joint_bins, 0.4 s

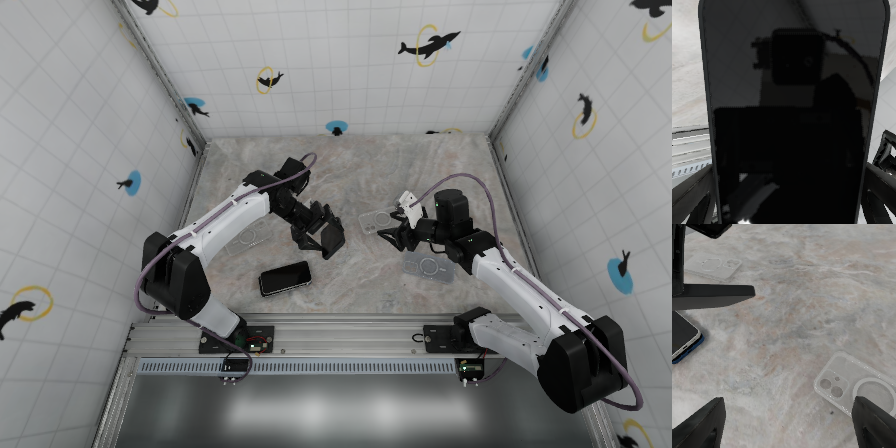R joints 22 61 37 -13 -33 -14, 263 -109 172, 44 74 -51, 82 -56 -10, 67. L joints -31 93 76 -60 42 -59, 227 44 169, -19 -66 -73, 48 -71 52, 74. Camera -120 2 852, 49 3 -87, 0 -100 -4

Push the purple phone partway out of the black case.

136 129 92 227 107 160 182 136 123 127 127 139 78 92
